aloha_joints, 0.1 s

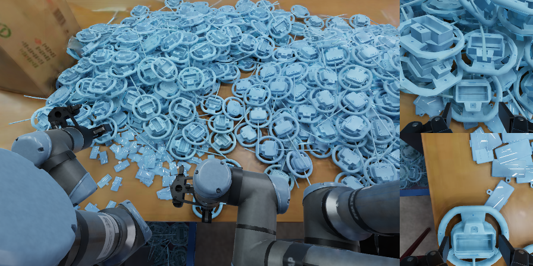R joints -11 -83 -145 -43 90 -6, 189 -24 28, 0 0 -100, 100 -9 0, 70. L joints -49 -86 -156 -3 69 12, 421 361 62, 55 -1 -84, 32 -92 23, 67. Camera 78 -1 750, 45 0 -89, 0 -100 0
[-0.863, -1.498, -2.715, -0.045, 1.196, 0.218, 0.77, -0.186, -1.446, -2.525, -0.744, 1.570, -0.099, 0.80]

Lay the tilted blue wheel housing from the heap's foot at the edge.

[-0.838, -1.575, -2.742, 0.089, 1.150, 0.215, 0.77, -0.186, -1.446, -2.525, -0.744, 1.570, -0.099, 0.80]
